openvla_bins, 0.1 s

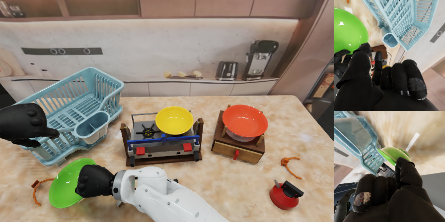R -245 247 586, -38 56 74, 89 44 12, 1, tips 6 -145 176, -1 -153 177, -10 -140 106, 3 -137 95, 18 -130 87. L -349 83 515, 1 70 71, 66 -54 52, 24, tips -4 137 180, -2 172 178, -15 141 92, 4 140 85, 17 139 82. Camera 692, -1 -70 -71

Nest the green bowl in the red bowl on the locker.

129 126 127 128 128 129 0 128 128 128 128 128 128 128 128 128 128 128 128 128 128 128 128 128 128 128 128 128 74 128 128 128 128 128 128 128 128 128 128 128 128 128 128 128
